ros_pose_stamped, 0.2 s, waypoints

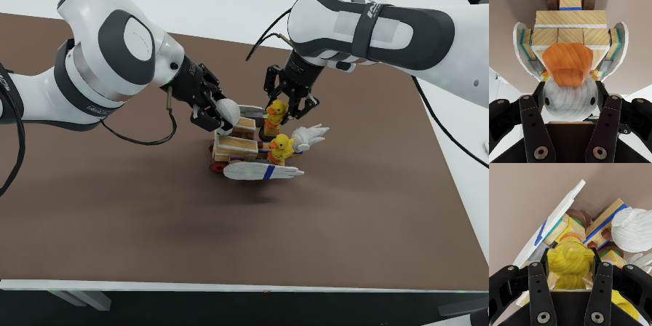R 509 -171 145, -14 18 -97, -73 -68 -2, 49. L 456 -46 187, 3 -71 -70, 100 4 0, 63. Camera 8 11 714, 52 -15 -84, -2 -99 16
right_pose: {position: {x: 0.5094, y: -0.1714, z: 0.1450}, orientation: {x: -0.911, y: 0.396, z: 0.101, w: 0.054}}
right_gripper: {position: 0.0489}
left_pose: {position: {x: 0.4555, y: -0.0461, z: 0.1870}, orientation: {x: 0.639, y: 0.666, z: -0.265, w: 0.279}}
left_gripper: {position: 0.0626}

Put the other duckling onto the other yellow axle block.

right_pose: {position: {x: 0.5113, y: -0.1734, z: 0.1430}, orientation: {x: -0.880, y: 0.459, z: 0.108, w: 0.056}}
right_gripper: {position: 0.0089}
left_pose: {position: {x: 0.4596, y: -0.0439, z: 0.1771}, orientation: {x: 0.639, y: 0.669, z: -0.263, w: 0.274}}
left_gripper: {position: 0.0222}
